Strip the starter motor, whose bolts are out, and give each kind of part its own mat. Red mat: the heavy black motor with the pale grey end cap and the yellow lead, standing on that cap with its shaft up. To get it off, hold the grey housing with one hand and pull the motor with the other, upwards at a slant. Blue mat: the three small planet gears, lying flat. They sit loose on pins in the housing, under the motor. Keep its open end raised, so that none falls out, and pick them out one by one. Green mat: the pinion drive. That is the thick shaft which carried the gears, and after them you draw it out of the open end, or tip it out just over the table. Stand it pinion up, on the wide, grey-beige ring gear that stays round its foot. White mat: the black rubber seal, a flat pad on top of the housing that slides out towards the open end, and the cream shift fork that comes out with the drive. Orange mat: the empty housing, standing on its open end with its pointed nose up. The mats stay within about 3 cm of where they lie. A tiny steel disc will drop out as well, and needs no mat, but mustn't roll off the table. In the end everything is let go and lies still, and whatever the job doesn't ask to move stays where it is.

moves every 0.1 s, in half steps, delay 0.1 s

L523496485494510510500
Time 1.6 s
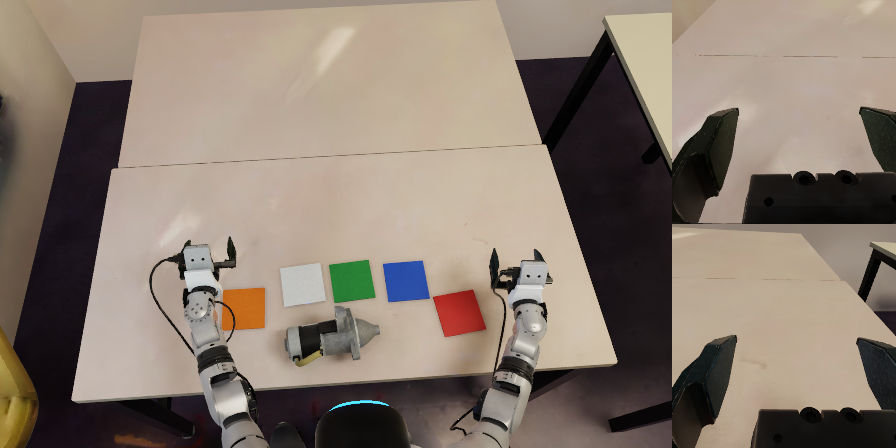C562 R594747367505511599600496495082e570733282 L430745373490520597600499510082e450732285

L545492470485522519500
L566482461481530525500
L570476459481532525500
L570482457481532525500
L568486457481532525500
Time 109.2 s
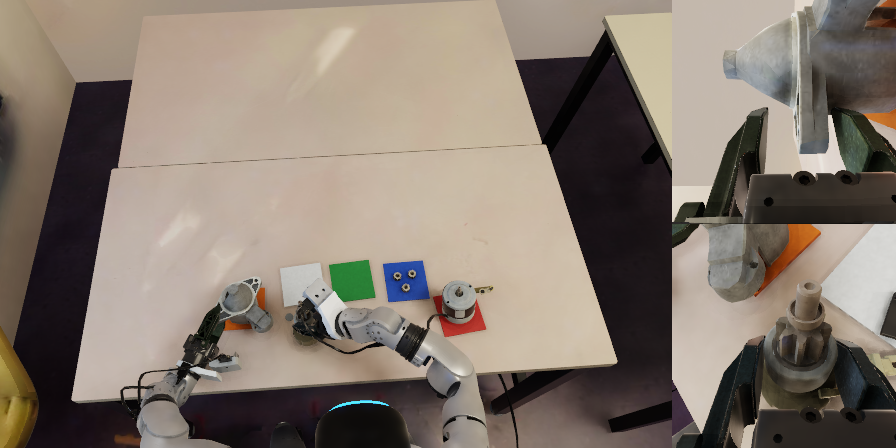C562 R479761333430565529559530575043e548725298 L439754337536499593502600500042e431717270

L500504498
hold
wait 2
R498496492506504500490 L495500486
R497494486510508500490 L491498474
R493490472518512503490 L490496456488496491500
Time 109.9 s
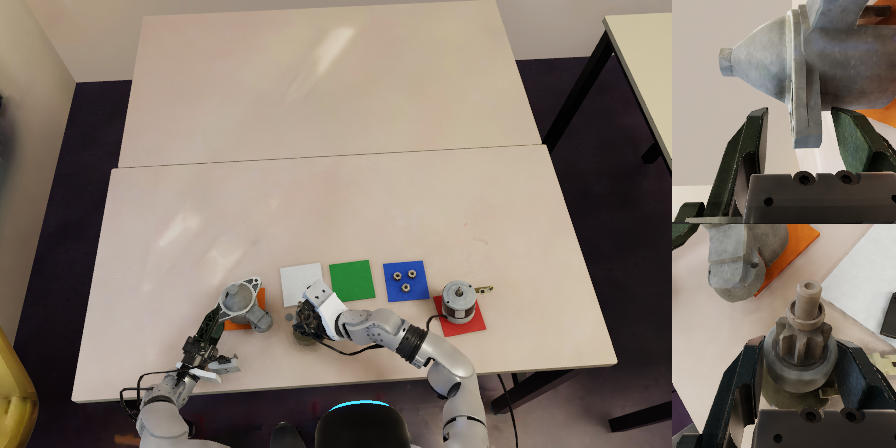C562 R479761332431564534561527575043e549727297 L437754335535500594502600499042e430715268

R488486461524514503490 L490494446477492483500
R488460459528514505490 L506490450467490474500
R489436467530514505490 L524486459465488470500
R508428500528512507490 L534486465465488468500
R529434531524512509490 L536486468465488468500
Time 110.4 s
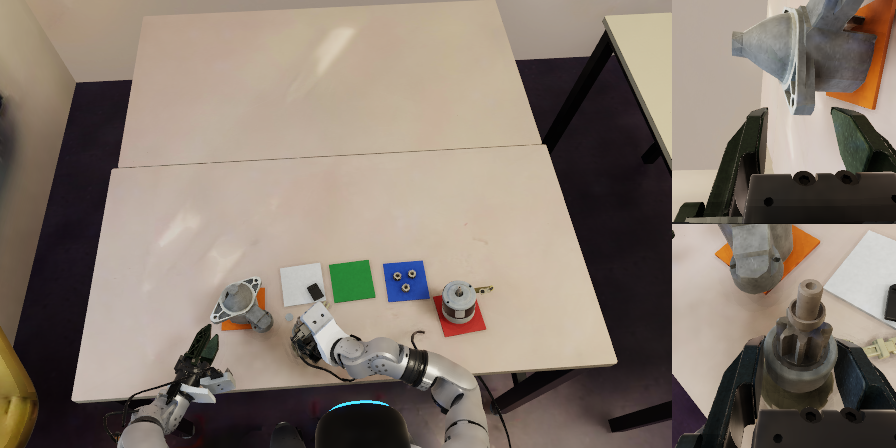C562 R479757326435558550568515572043e551732293 L436752325529515594514597480042e427706260

R548456552518512509490 L539490474465488470492
R549466560516510509490 L543490478465488470492
R530472543512506509490 L533496485477492479500
R530474545514506509490 L537498490477492479500
R540478556514506509490 L542498492473492479500
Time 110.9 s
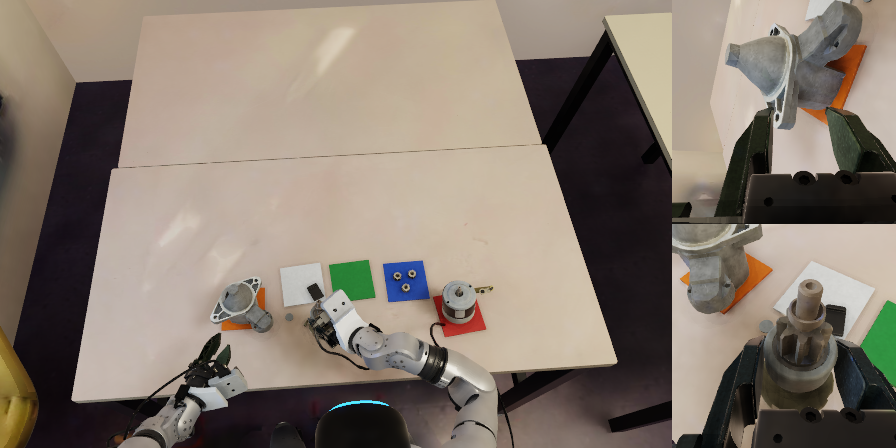C562 R489751334437551559572509569043e559730292 L443750319525533591535585459035e427697254

R536480552514508507490 L534494496479492483500
R533482558514508507490 L540494498479492481500
R533484562516506509490 L546496496475490479500
R532484555514508507490 L538494498479492481500
R533488562516510507490 L542498500477492481500
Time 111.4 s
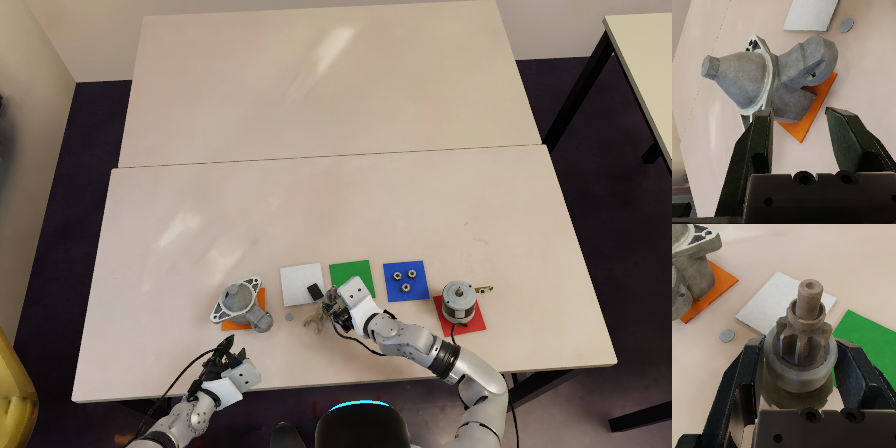C562 R498753345441547565576505565043e562728292 L451750318524546585549570448035e428694252

R527492567516506507490 L548500504473492479500
R527490561514508505490 L540500504479494483500
R529494563514508505490 L544504506477494481500
R525492567516506507490 L552506510475492479500
R523488561518506505490 L544504510479494483500
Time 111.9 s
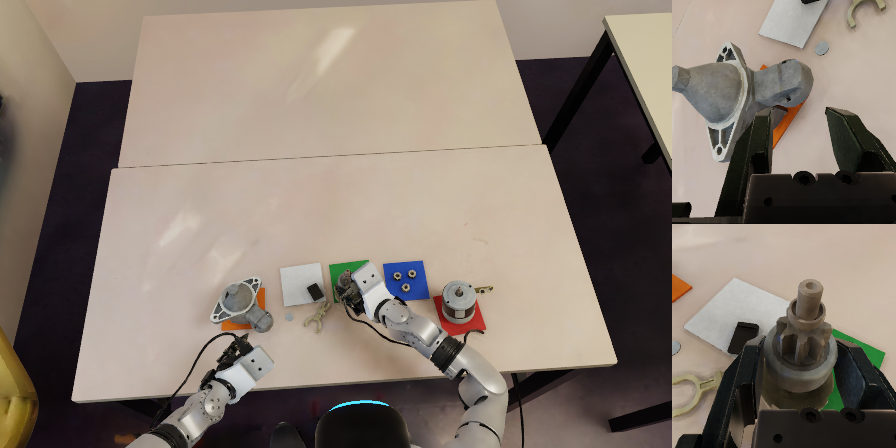C562 R504756356442542569578504563043e562729292 L459751320526557578561552441035e428695254

R514492539514506503490 L545508514475492483500
R501500516512502505490 L553512522473492479500
R496502510510500504490 L565514529467490474500
R500502510510500502490 L559516531465488476500
R500496510508500502490 L557514533465486476500
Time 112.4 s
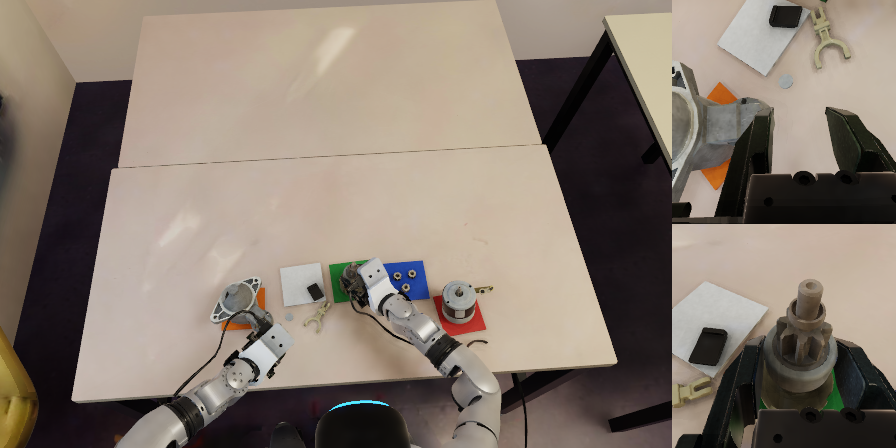C562 R506759360443539573579502561043e559730292 L470754324531568566571530436035e428700263

R500498506 L553514532469486479500
R500498504 L537506526479490485500
R500498504 L527506525488492489500
R500498504 L523506525494496492500e513524525
L525504525496498492500
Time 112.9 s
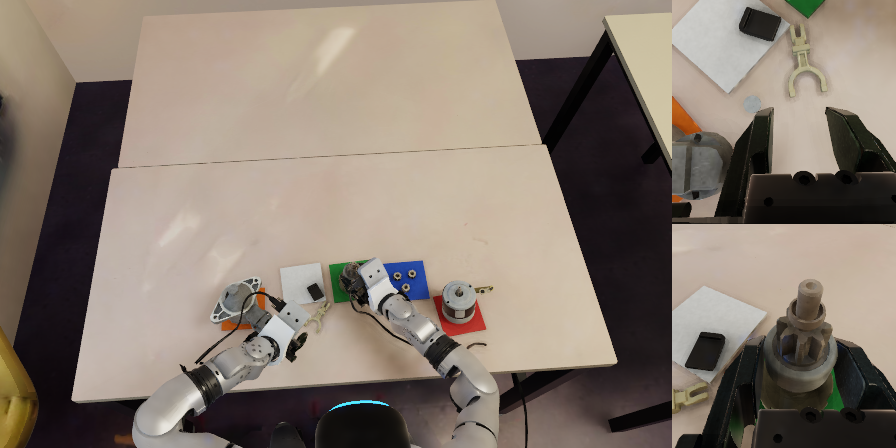C562 R506759360443536574579502561043e559731292 L480760329536577553578507438035e432705275

L519498525498498494500
L519494523500498494500
L519494519
L519494519502500494500
L519494517500500494500
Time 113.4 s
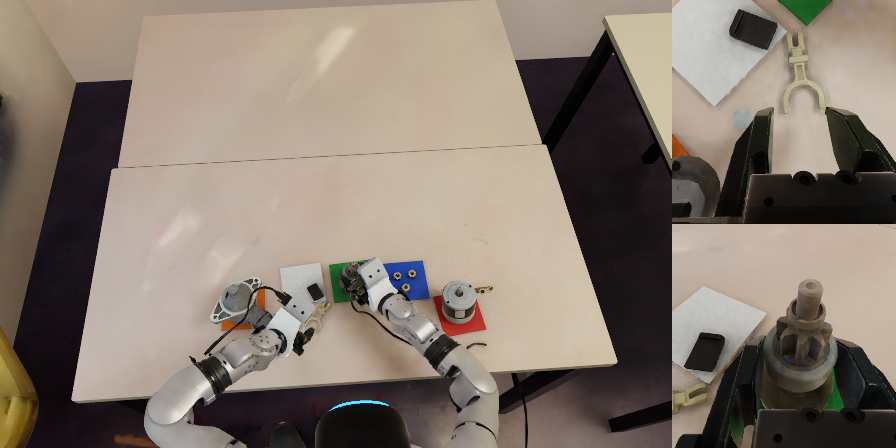C562 R505759361443536574579501561043e558731292 L483762332536578551580502440035e434709279

L517494517
L515490513
L512486511
L510486508
L512486509
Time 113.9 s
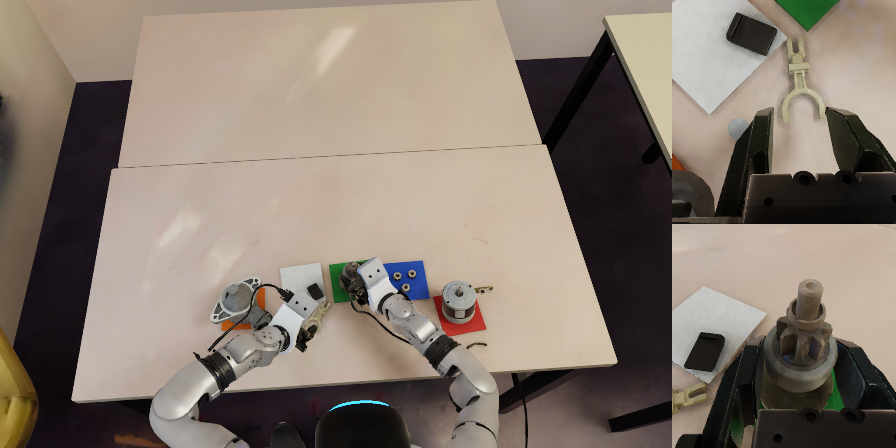C562 R505759361443536573579501561043e558730292 L483764333537578550581500441035e435710281

L512486509
L512486507
L508486506
L506490504
L504494502
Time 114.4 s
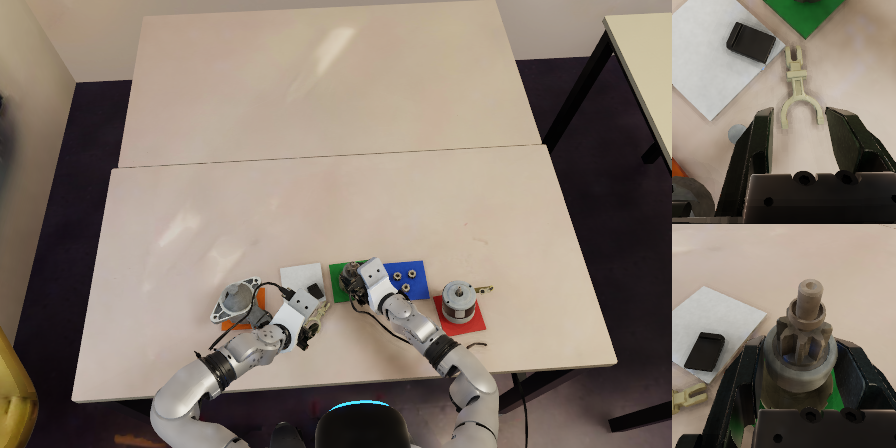C562 R505759361443536573579501561043e558730292 L484762334537577551580500440035e435710281

hold
hold
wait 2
R500498500500500500530 L513520515500492498500
R500498500500500500530 L529540529502484496500
R500502498498500498521 L524546537504480496500
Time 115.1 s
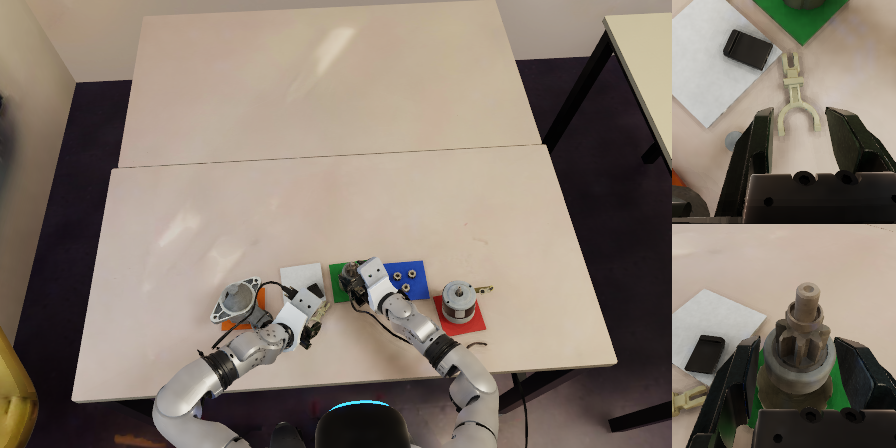C562 R505758361442535574579501561068e559730292 L489764335539576552581499441035e437712283

R502506496 L508540536504480498500
R509502488 L499528526504486500500
R515496481 L497522518502492502500
R530486463 L496514510
R538476450 L496512504
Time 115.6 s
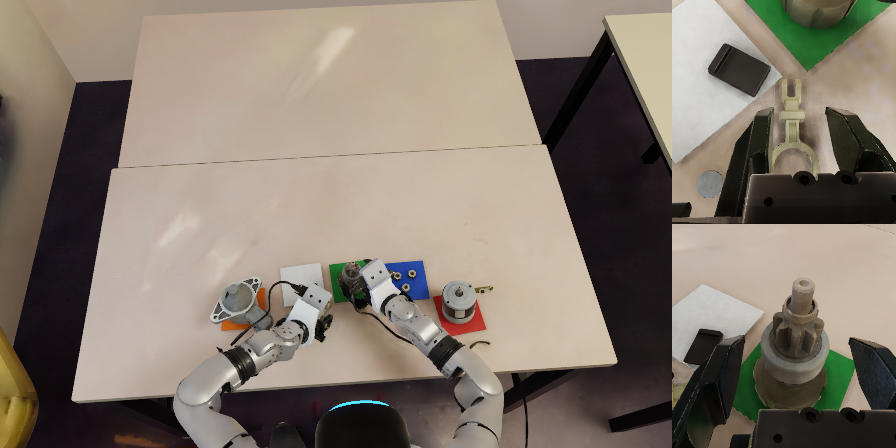C562 R509757358444537574579499561071e563730290 L491770341535575557586498449035e442718286

R538470446 L496508502
R528470449 L496506500
R524474459 L496506500
R513484475 L496504498
R511488480 L496504500502498502466
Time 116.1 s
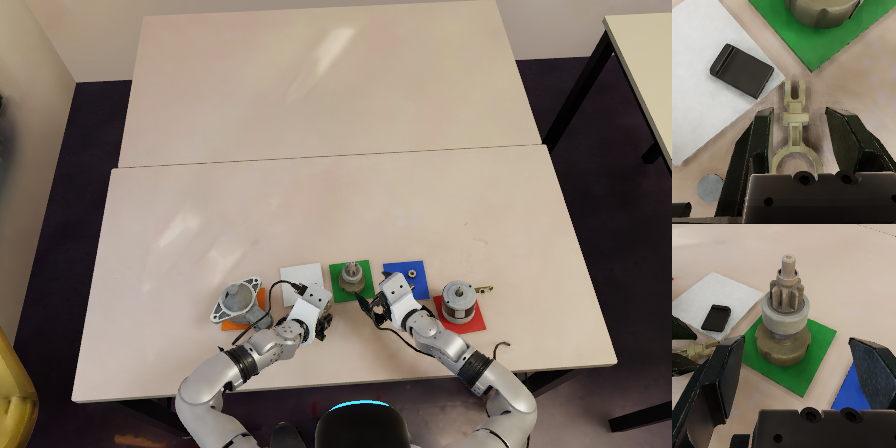C562 R516752349443536574579499562071e574727284 L491770341534575557586499450035e442718287

R515492483 L496504500502498502466
R519494481 L498502498500500500481
R515494483 L500502496500502500493
R513494487 L500502498500500500493
R513496489 L500502498500500500493
